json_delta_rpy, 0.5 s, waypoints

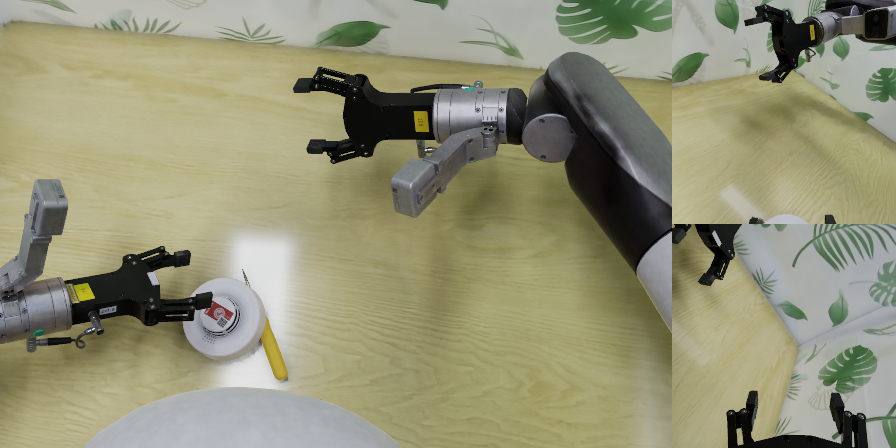R 500 24 191, 2 96 -27, 55 22 80, 69. L 324 150 111, 36 -84 -40, -73 -52 44, 63. Camera 115 -36 1105, 28 3 -96, 10 -100 0

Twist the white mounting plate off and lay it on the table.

{"right": {"position": {"x": -24.3, "y": -8.7, "z": 1.7}, "rotation": {"roll": -5.4, "pitch": 9.8, "yaw": -2.8}}, "left": {"position": {"x": -48.5, "y": 25.6, "z": -11.2}, "rotation": {"roll": 18.0, "pitch": -7.5, "yaw": -5.3}, "grip": 0.92}}
